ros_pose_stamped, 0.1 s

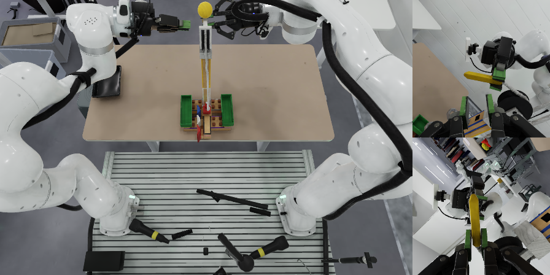R 457 4 498, -6 99 -11, -63 -12 -77, 12. L 466 69 472, 12 -98 -18, -59 -21 78, 26. Camera -192 -1 1043, 41 1 -91, 0 -100 -1
right_pose: {position: {x: 0.4569, y: 0.0037, z: 0.4979}, orientation: {x: -0.709, y: 0.228, z: 0.244, w: 0.621}}
right_gripper: {position: 0.0125}
left_pose: {position: {x: 0.4663, y: 0.0690, z: 0.4717}, orientation: {x: 0.740, y: -0.202, z: 0.243, w: 0.593}}
left_gripper: {position: 0.0261}

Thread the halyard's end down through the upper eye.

right_pose: {position: {x: 0.4534, y: 0.0035, z: 0.4863}, orientation: {x: -0.690, y: 0.293, z: 0.281, w: 0.599}}
right_gripper: {position: 0.0001}
left_pose: {position: {x: 0.4636, y: 0.0661, z: 0.4536}, orientation: {x: 0.737, y: -0.262, z: 0.276, w: 0.559}}
left_gripper: {position: 0.0259}
